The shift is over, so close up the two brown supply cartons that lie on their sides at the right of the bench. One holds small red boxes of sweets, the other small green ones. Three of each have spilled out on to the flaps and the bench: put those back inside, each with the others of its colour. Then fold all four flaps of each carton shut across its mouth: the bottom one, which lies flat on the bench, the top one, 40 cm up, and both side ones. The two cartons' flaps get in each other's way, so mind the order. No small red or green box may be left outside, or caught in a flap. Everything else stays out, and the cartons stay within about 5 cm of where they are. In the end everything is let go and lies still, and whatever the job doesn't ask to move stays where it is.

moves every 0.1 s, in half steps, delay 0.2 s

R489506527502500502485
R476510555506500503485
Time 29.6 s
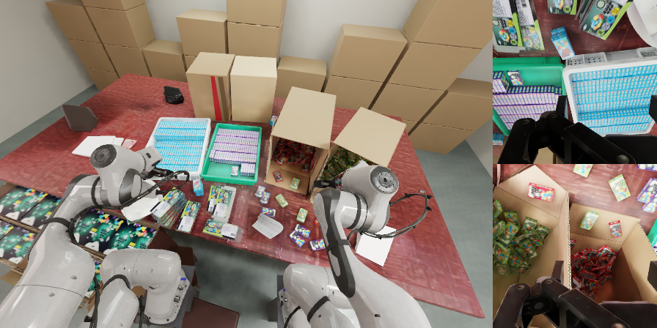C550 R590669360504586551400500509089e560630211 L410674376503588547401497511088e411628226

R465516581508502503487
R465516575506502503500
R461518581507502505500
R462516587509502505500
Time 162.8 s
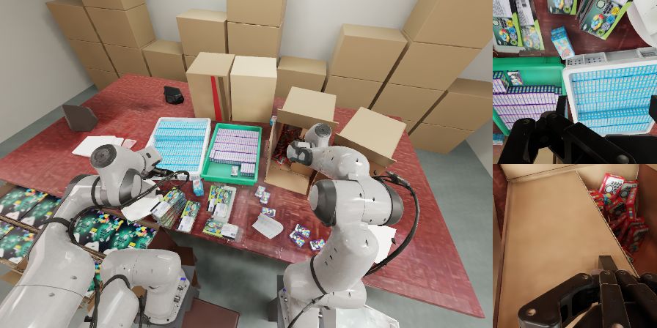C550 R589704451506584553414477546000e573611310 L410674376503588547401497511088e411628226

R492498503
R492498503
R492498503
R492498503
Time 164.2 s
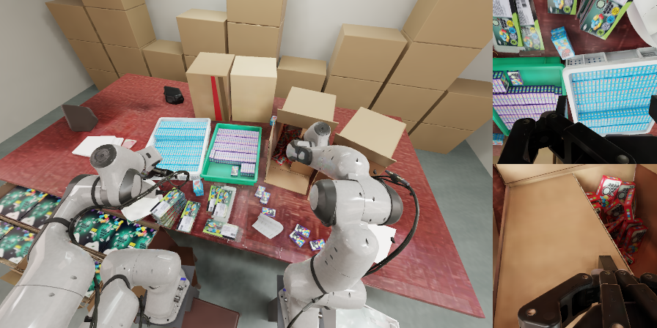C550 R588704452505585552415476547000e573611310 L410674376503588547401497511088e411628226

R438506415500492498500
R428506404498488498500
R418504401496486498500
R437504413496488498500
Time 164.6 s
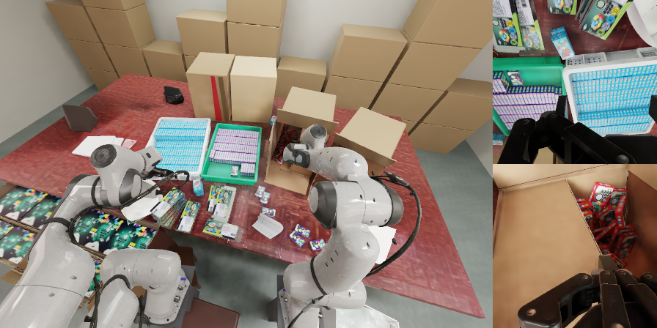C550 R583704450505584554414476545000e572610308 L410674376503588547401497511088e411628226

R437504413498488498500
R437506413498486498500
R427510410498484498500
R442508418498486498500
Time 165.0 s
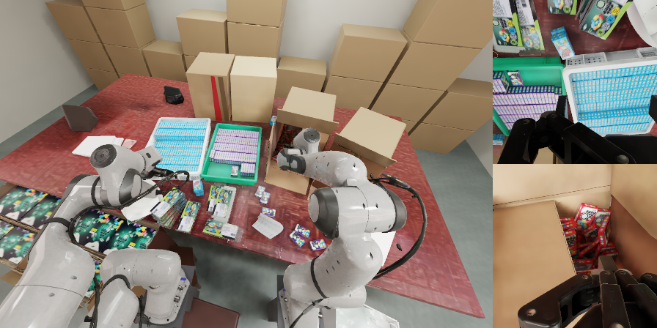C550 R570705442501585553411476539000e569607302 L410674376503588547401497511088e411628226

R440508418498486498500
R438508417498484498500
R429510414498482498500
R442508422498486498500
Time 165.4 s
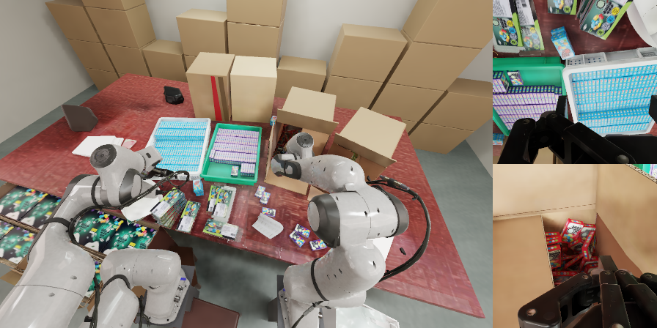C550 R560706436498585553408477533000e567605298 L410674376503588547401497511088e411628226

R439508429498488498500
R434508435496488500500
R424510438496488502500
R439510445496492502500
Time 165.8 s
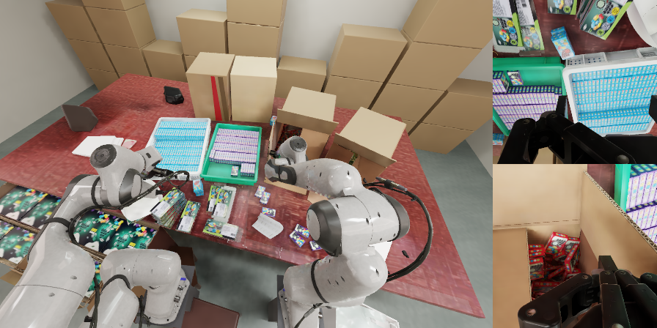C550 R550707431494585552406477527000e565604295 L410674376503588547401497511088e411628226

R437510457497500506500
R434510470497508510500
R425510479496512515500
R440512483497510512500
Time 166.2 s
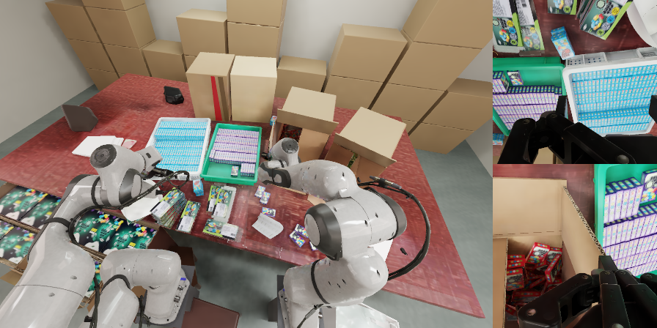C550 R536707427490585551406475523000e564604294 L410674376503588547401497511088e411628226

R438514501495510513500
R438516517496512515500
R429516531496514517500
R445518525495512513500
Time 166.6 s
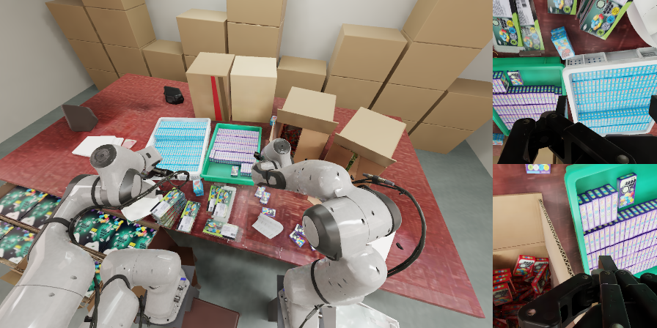C550 R526707427486585551409469527000e562605294 L410674376503588547401497511088e411628226

R479516543496508504500
R511514559498506498500
R532512569499504494500
R561512555499504492500
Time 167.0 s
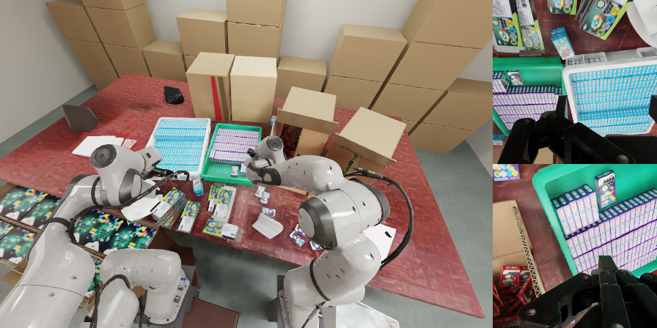C550 R517708432483584551413463532000e561607301 L410674376503588547401497511088e411628226

R581512535497504490500
R588510516497504488500
R603502500497502488500
R615502488496502486500
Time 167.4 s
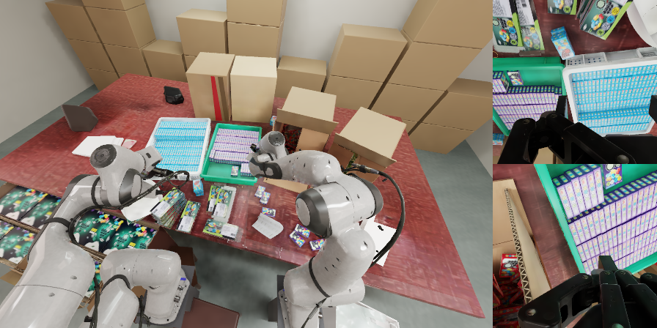C550 R523708442485584553414463534000e562610308 L410674376503588547401497511088e411628226

R618502478496502486500
R619502470496502486500
R614502460497502488500
R607500455495502489500
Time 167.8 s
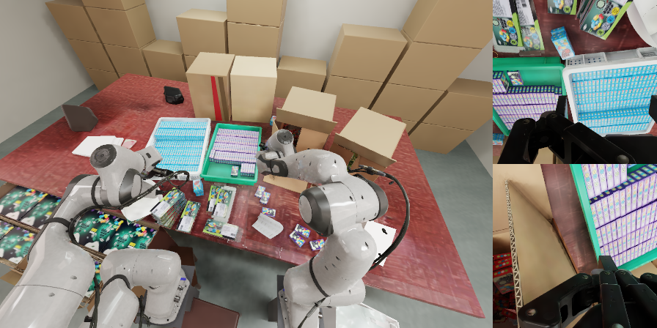C550 R535707445490583554413466536000e564610308 L410674376503588547401497511088e411628226

R606496463495502491500
R604496474495504491500
R594496479495504493500
R590498493495504493500
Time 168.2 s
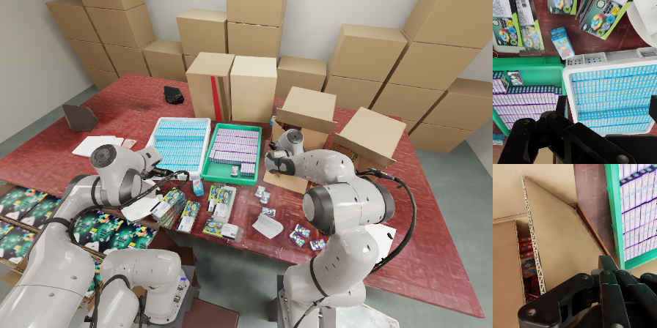C550 R551707446495583555413470538000e567609307 L410674376503588547401497511088e411628226

R583496504495504495500
R569498508493504495500
R558502515494502497500
R549506518494502497500
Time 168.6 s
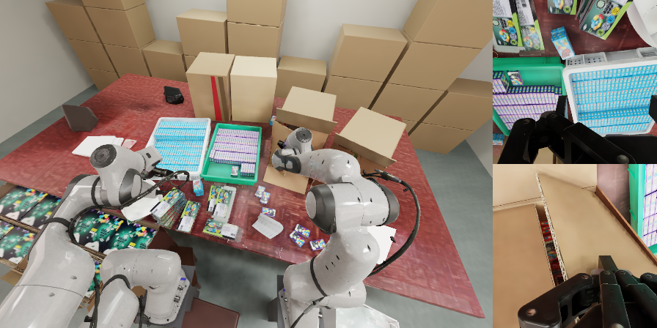C550 R564705448499583556413472541000e569609307 L410674376503588547401497511088e411628226

R542508517494500497500
R538510514494500497500
R533510510494500497500
R526510501494500497500
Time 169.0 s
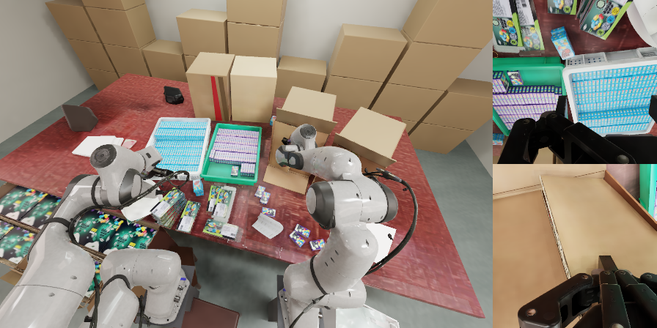C550 R570704453501583556414473543000e570611310 L410674376503588547401497511088e411628226

R522510499494498497500
R520508498494498497500
R520508498494498497500
R520508500494498497500
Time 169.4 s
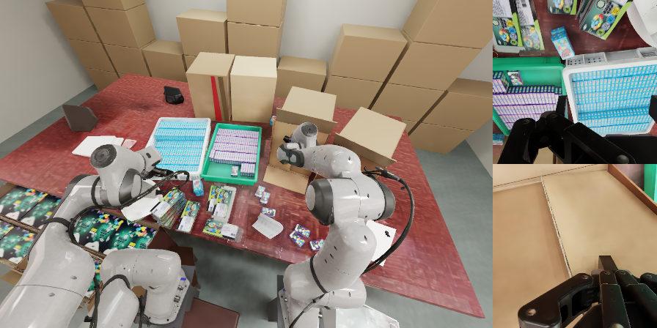C550 R572704456502583556414473544000e571612312 L410674376503588547401497511088e411628226

R520508498494498497500
R517508494494498497500
R515508488494496497500
R512508484492496497500
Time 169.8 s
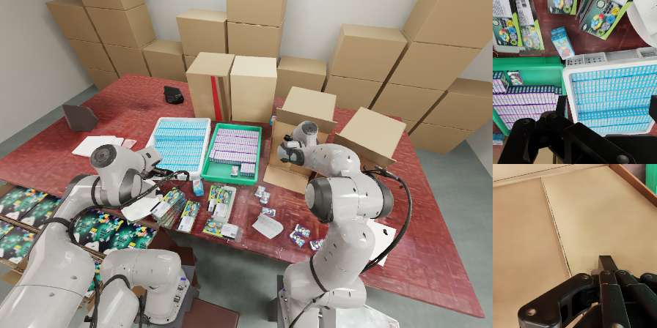C550 R573704458502583556415473544000e571613314 L410674376503588547401497511088e411628226

R512508482494496497500
R512508484494498499500
R510508485
R507506487
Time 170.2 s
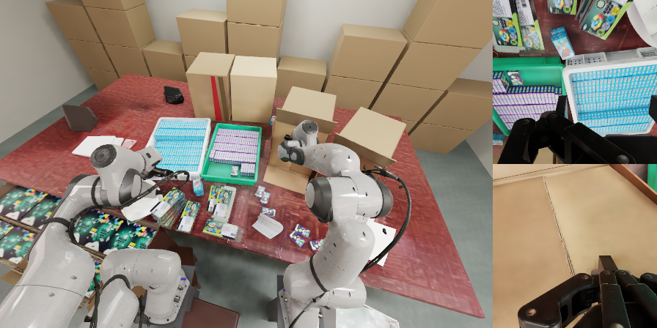C550 R574705459503584555414474544000e571613315 L410674376503588547401497511088e411628226

R501502490
R497500490
R495500493
R495498493
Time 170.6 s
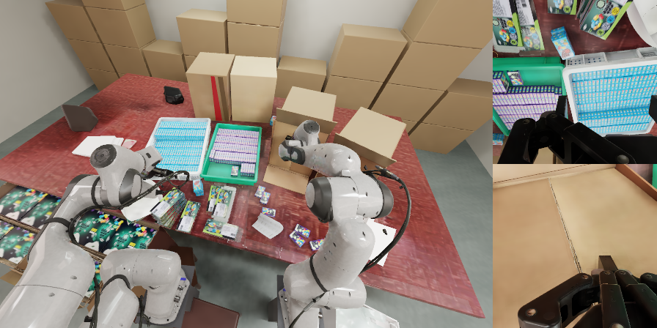C550 R576705458503585553414475544000e571613315 L410674376503588547401497511088e411628226

R495498493
R495498493
R497498492
R497496494
R500496496
hold
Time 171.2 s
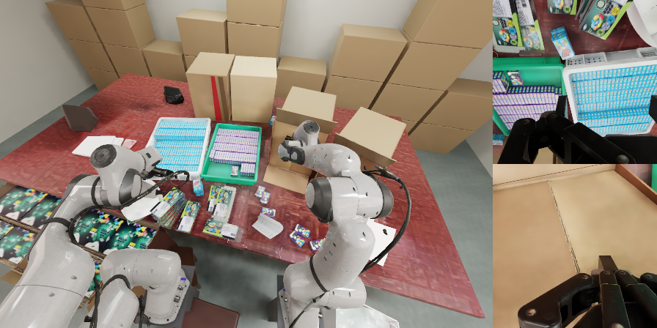C550 R575706457502585553414475544000e571613314 L410674376503588547401497511088e411628226

hold
hold
hold
hold
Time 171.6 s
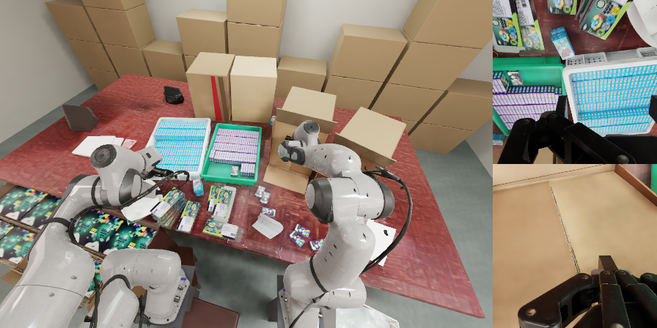C550 R575705456502585553414475544000e571613314 L410674376503588547401497511088e411628226

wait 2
R497494474
R493486444
R492482430502502500500
R511452408506506497500
R529428392510508497500
R548410379512510497500
R557400368512512497500
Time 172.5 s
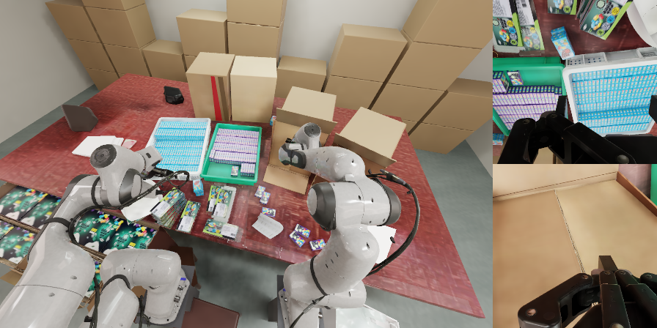C550 R575703448503585553414475544000e570609306 L410674376503588547401497511088e411628226

R558398364512512497500
R558400364512512497500
R556402364509510495500
R556406364507510495500
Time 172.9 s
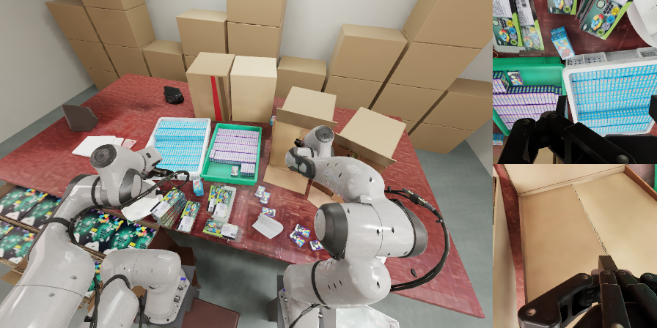C550 R583688433507581558417473548000e569603286 L410674376503588547401497511088e411628226

R559406366507510495500
R561404368507510495500
R566404373509510493500
R570404379509510493500
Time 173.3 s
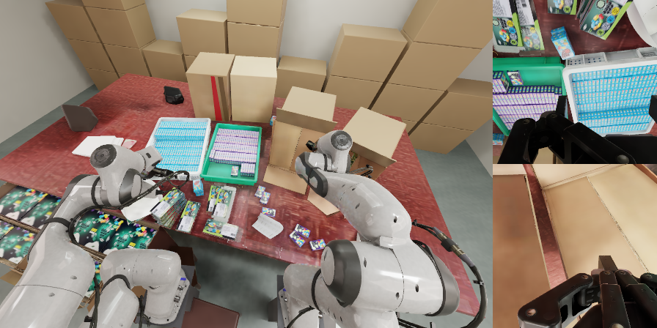C550 R592674415512578561420472552000e566602264 L410674376503588547401497511088e411628226

R579404384509514491500
R586406389511520491500
R594406396511526489500
R601408401511528487500
